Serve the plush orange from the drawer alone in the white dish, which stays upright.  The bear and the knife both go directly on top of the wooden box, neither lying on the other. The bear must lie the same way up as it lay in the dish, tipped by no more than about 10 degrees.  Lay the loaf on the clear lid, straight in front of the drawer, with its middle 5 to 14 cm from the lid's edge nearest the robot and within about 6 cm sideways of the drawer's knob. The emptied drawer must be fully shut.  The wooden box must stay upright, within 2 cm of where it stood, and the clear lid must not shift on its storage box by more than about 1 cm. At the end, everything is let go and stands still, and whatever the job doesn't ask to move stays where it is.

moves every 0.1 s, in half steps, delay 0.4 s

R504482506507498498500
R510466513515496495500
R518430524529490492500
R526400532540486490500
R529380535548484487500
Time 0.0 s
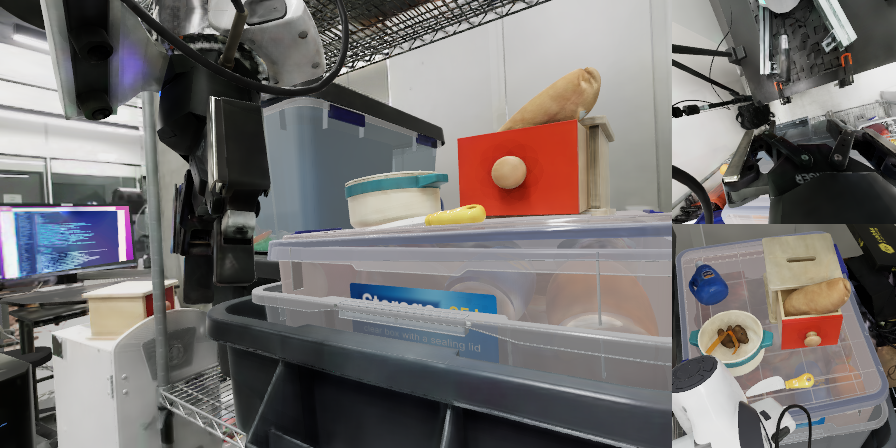C501 R481515309506595470446529579085e410401241

R528372537551482486500
R529376546552480482500
R530384555550480481500
R538394568547478478490
R544400580546478477490
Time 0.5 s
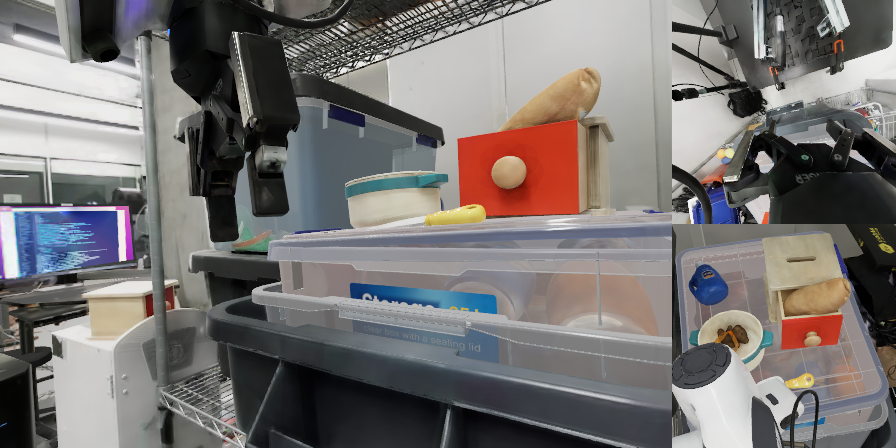C501 R487500316514599491443516580085e405401234

R545418582538478479483
R543432581531480480491
R546440580527482481493
R535458563520486486500
R536464561518488488492
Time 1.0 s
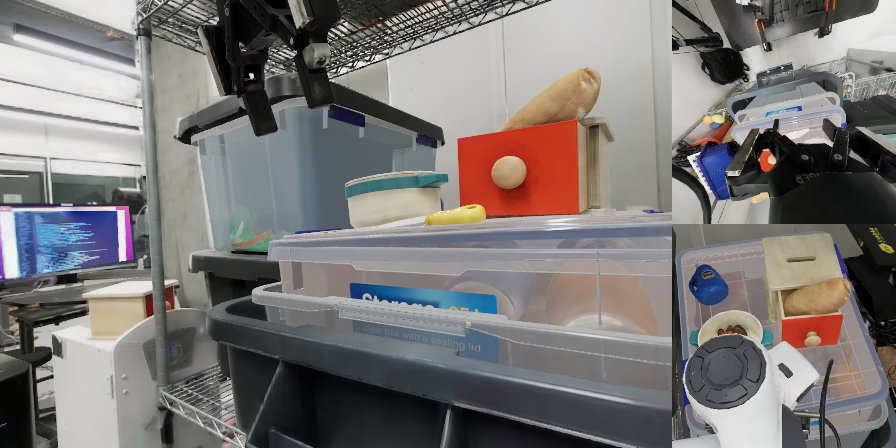C501 R495481326527594519435503576074e399403225

R535468559515488489492
R535466559515488489492
R533468554513490490500
R529472548512490492500
R524478537509492495500
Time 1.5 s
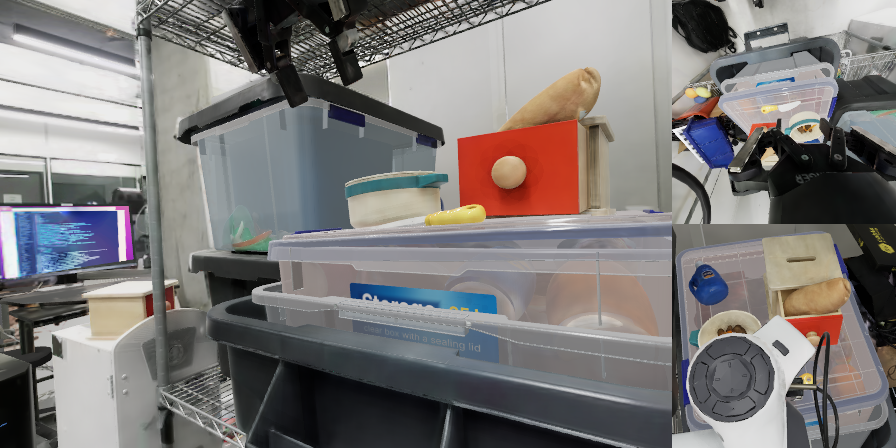C501 R501472338536586535429500571058e401402226

R522480532509492495500
R519482529506494496500
R519480529506494496500
R516482530506494496500
R516480530509494495500
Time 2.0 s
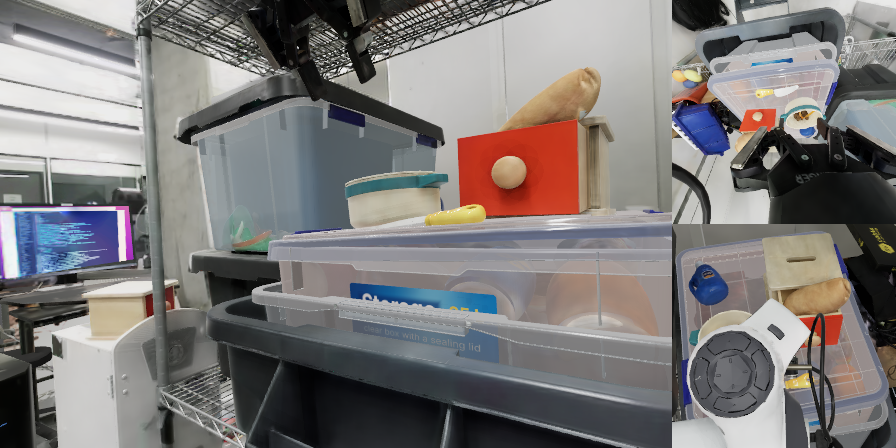C501 R505469344539582542426501568058e404402229

R515484527508494497500
R514486520505494498500
R511488515
R509488514
R508490514
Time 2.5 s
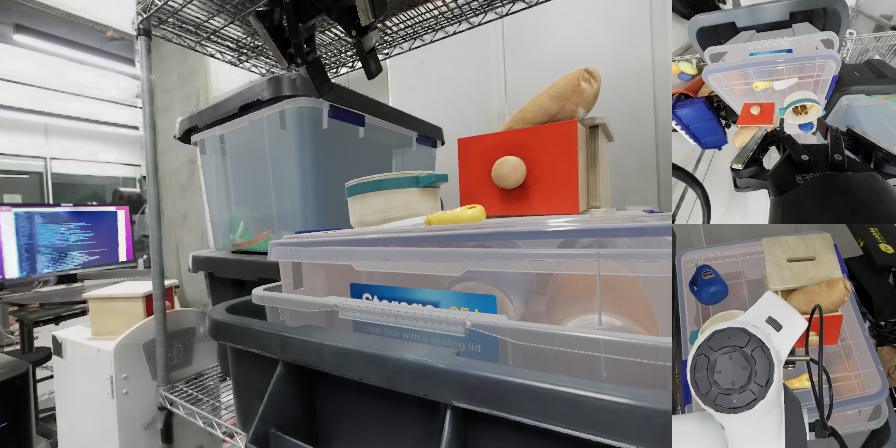C501 R507467348540580544425501567058e406401230

R508490514
R506492511
R506496507
R503498503
hold
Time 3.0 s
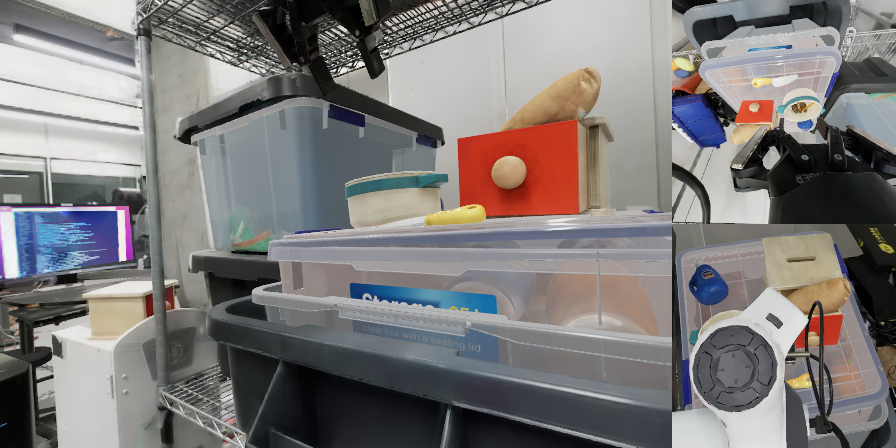C501 R508466349540579546424500566058e406401230

hold
hold
hold
R506510513496496499500
R513520527493488497500
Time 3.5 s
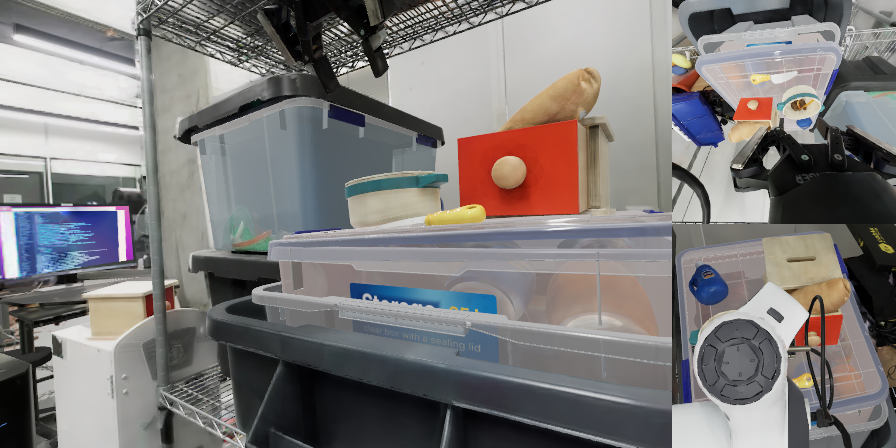C501 R508465350540579547424500565058e408401232

R526534549487480495495
R539546565483474495495
R542546568483474495500
R546550574481472495500
R547550577481470495500
R542544573480472496500
R540542567482474497500
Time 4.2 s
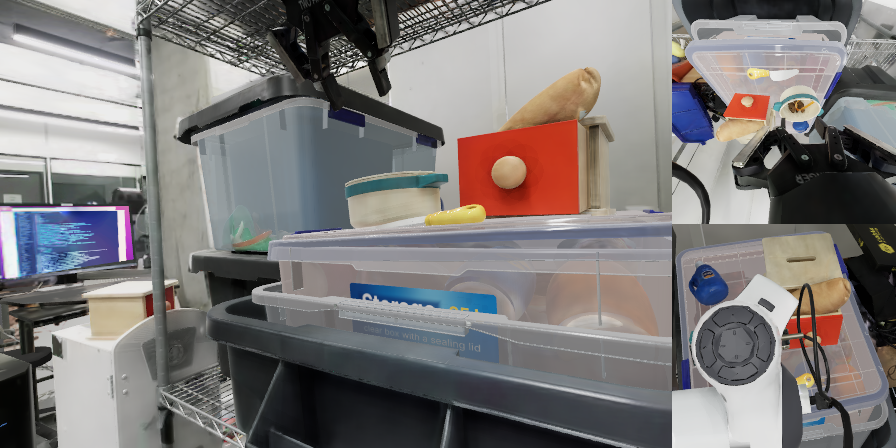C501 R511471356536581545417506555053e414401238

R535536559481478499500
R529530548483480500500
R523524539485484500500
R520518531487486499500
R514512520491490501500
